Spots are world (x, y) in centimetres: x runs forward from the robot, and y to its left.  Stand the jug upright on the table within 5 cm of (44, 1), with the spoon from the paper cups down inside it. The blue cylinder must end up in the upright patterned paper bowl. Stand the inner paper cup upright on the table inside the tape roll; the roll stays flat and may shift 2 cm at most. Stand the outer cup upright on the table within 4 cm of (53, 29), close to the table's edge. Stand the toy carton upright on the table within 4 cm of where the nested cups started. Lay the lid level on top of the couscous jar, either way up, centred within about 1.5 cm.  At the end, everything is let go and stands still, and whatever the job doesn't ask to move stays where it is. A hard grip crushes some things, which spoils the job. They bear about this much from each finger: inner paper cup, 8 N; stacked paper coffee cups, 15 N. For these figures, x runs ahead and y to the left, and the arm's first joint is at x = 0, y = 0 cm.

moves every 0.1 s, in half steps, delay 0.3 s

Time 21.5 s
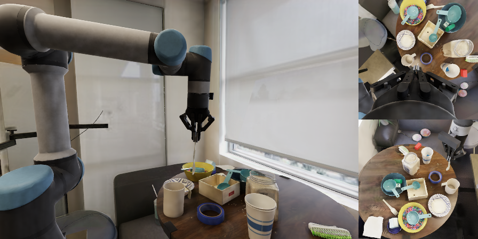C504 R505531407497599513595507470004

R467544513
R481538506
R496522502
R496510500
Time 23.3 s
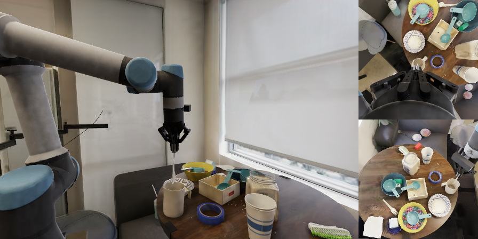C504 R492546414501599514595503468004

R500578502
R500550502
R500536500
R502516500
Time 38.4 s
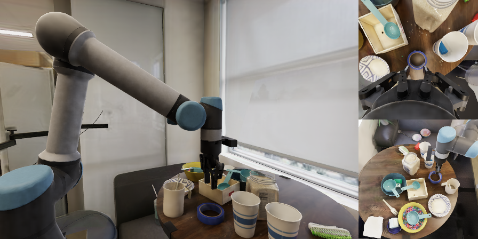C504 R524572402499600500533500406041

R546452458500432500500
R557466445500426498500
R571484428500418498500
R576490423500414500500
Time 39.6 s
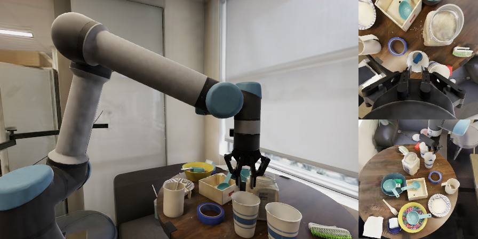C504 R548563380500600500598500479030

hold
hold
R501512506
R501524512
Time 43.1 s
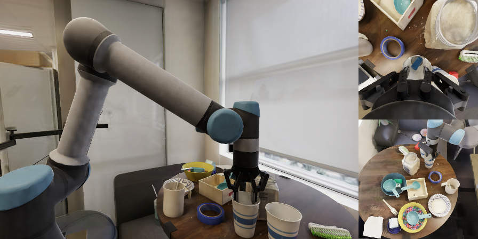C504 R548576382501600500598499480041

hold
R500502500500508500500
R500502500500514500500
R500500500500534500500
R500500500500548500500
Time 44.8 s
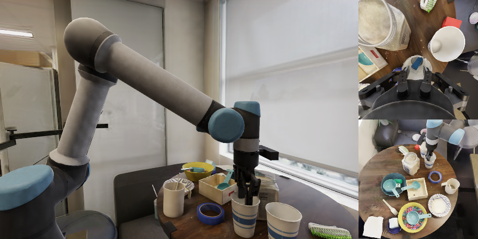C504 R548576382500600500503500400041

R500498498500514500500
hold
hold
hold
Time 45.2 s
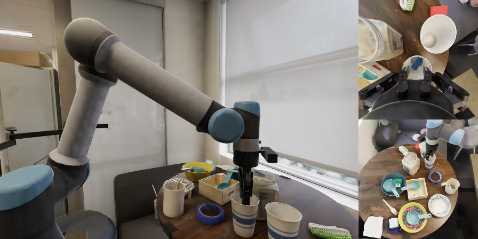C504 R548577383500600500475500403041

hold
R500498498500500500489
R500498498500500500489
R500498498500500500490
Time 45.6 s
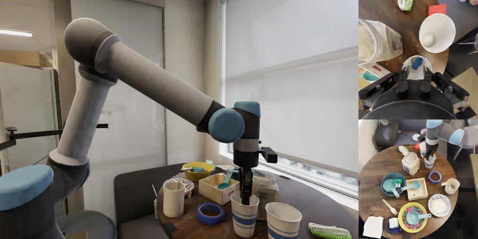C504 R548577383499600500473500404041

hold
hold
hold
R500500500
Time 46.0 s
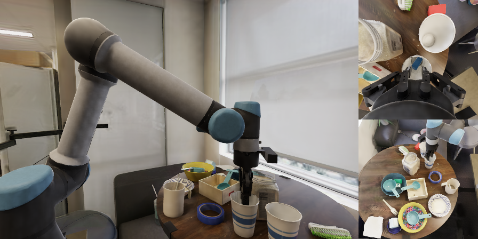C504 R548577382499600500473500404030

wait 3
R500486500
R500474500
R502448500501494488500
R502434500502488474500
R490438495504480454500
R479456488507474444500
R458482478508468432540
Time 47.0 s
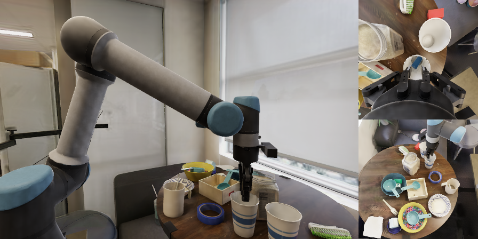C504 R548571382503600500475501403030

R447494471509466427540
R454516478507466426540
R471528485507468430540
R490544497506470436530
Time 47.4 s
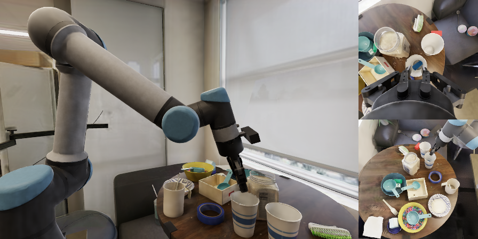C504 R544564380537592508494511401038

R494554499508472440517
R502560504507472442505
R504564504507474444500
R504564504507474442500
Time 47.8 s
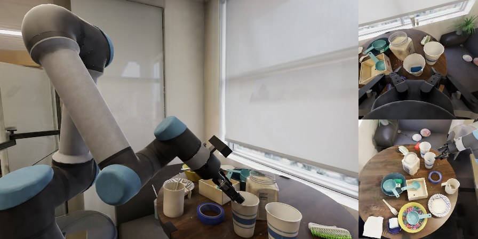C504 R539569377570567522519512403083

R503566506507472442500
R502550504504478456500
R502536504503484470500
R500516502503494488500
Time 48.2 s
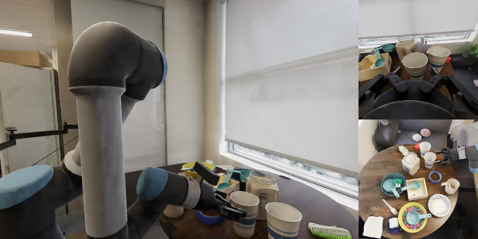C504 R540579378585537538538506408085

R500510500
R500504500
hold
hold
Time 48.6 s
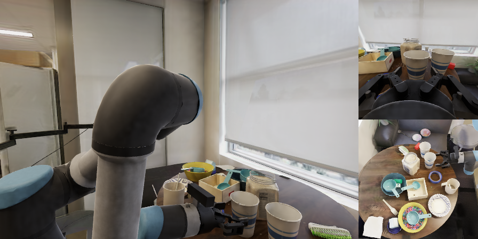C504 R540584378586521546547500412085

R498504502
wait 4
R511504509
R525506516
R546510528
R559514532
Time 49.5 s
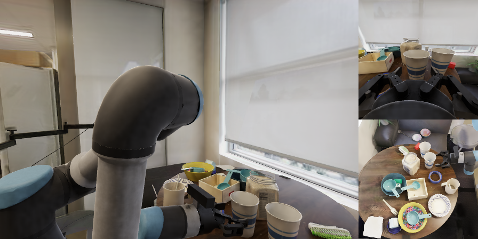C504 R541584378586521546547500412085

R555514531
R546512524
R523506514500500500489
R512502505498500500489
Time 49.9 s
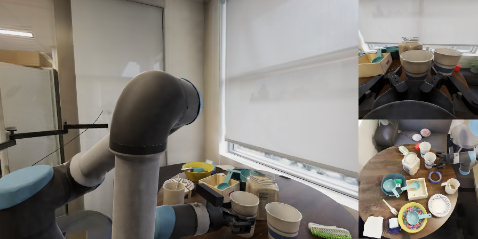C504 R548586383586521546547500412085

R500500500498500500491
hold
hold
hold
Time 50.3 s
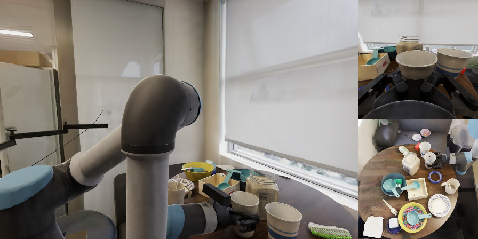C504 R552587385586521546547500412074

R500446500
R500394500
R500346502508500503500
R500342502513500507500
R500342502521500512500
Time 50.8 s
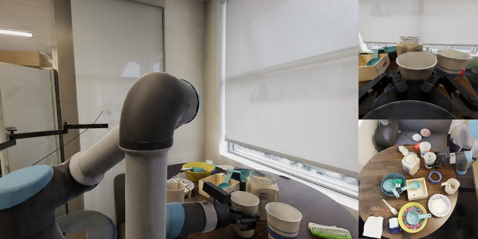C504 R553580385586521546547500412075

R498346502523502512500
R484372517525502514500
R473394534525502514500
R450438564525500514500
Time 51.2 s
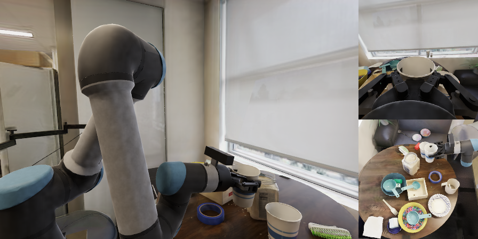C504 R553556386585522548547510412075

R436462584527500513500
R415492608527500515500
R408502618527500515500
R402510625527500515500
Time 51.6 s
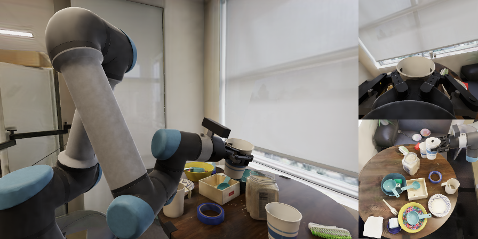C504 R547539393584522550544528415075

R402510625529500515500
R402510625529500515500
R402512625527500517500
R402514625527500517500
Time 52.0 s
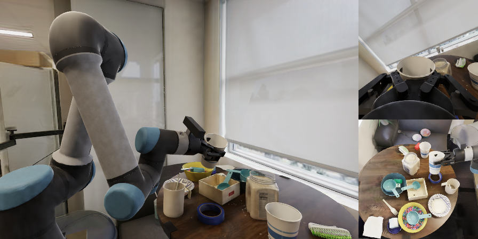C504 R531540414582520554541546421075

R402514625527500517500
R402516625529500515500
R404516623527500515500
R415528610527500515500
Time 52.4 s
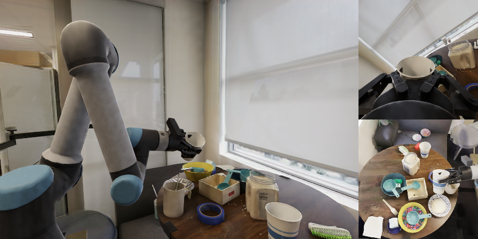C504 R513541436580519557535563430075

R426538597527500515500
R450564566525500514500
R466576545523500512500
R486570519515500509500
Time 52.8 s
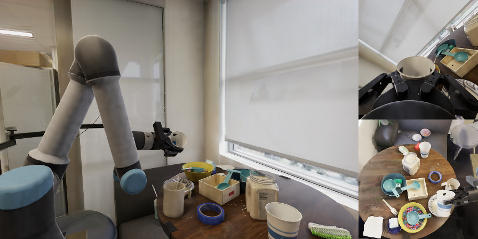C504 R497545457578516560528576442075

R495552510512500505500
R500524502
R502512500
hold
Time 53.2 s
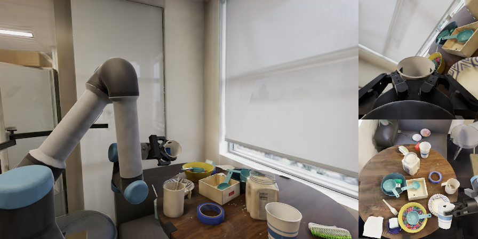C504 R491557464577514562522585452075

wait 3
R502504500504500504500
R502508500507502507500
R502522500519504516500
R504532500528506523500
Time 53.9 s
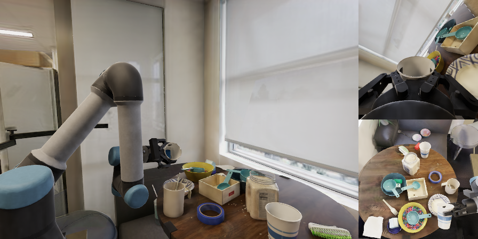C504 R491559464577514562522586454075

R506544501539506532500
R508546501543508534500
R506548501547508537500
R506544501547508539500
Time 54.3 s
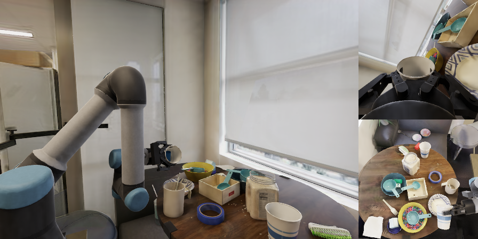C504 R491563465577514562511593465075

R506540499545508536500
R506534497541508534500
R506526497536508527500
R507520495534506525500
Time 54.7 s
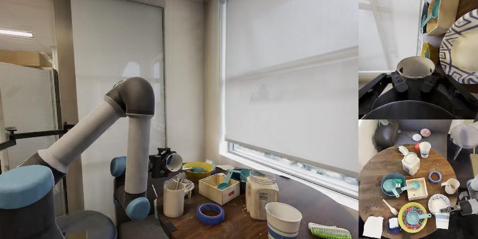C504 R493572465577514562485599496075

R509514495530506523500
R509512493528504523500
R509508491524504520500
R509510489524504520500
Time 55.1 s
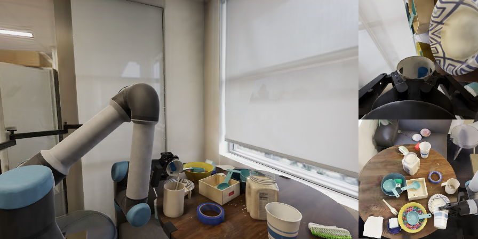C504 R493576464577514562471594515075

R507508491519504516500
R505506492515504513500
R502502496507502507500
hold
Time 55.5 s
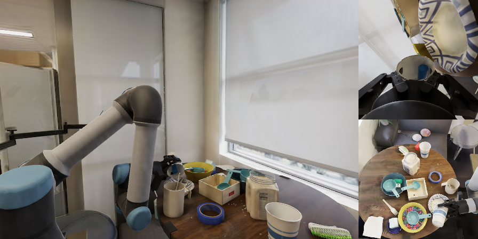C504 R495577463577514562460586531075

hold
hold
hold
hold
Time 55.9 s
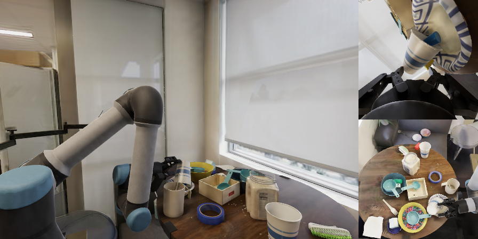C504 R495578462577514562457583535075

hold
R500500496499502508507
R502500496499504514507
R505496490497508534507
R509494489495512548500
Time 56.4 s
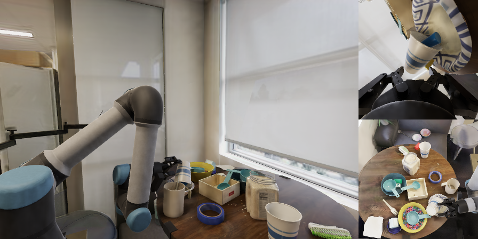C504 R496578462577514562456583535075

R509488485494516566500
R511486485493518570500
R509486485494516568500
R509490489495514558500
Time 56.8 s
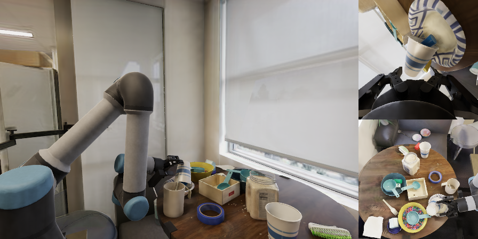C504 R497578460575534557440572536082

R514504499496510546500
R519514510499510536500
R522524518500506524500
R522524520501504514500
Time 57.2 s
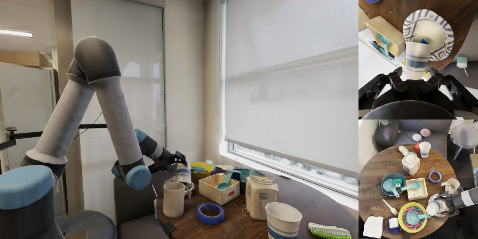C504 R498577458560564548420545540082

R520522518
R519520516
R509512511
R503504506
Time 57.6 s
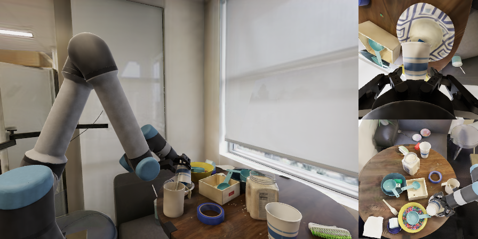C504 R502582460552573546416533543082

R500498504
hold
hold
hold
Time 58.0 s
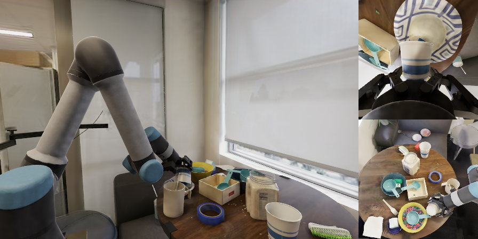C504 R504584462551573546416532543082

hold
hold
hold
R500500500500500500486
R500500500500500500486
R500500500500500500487
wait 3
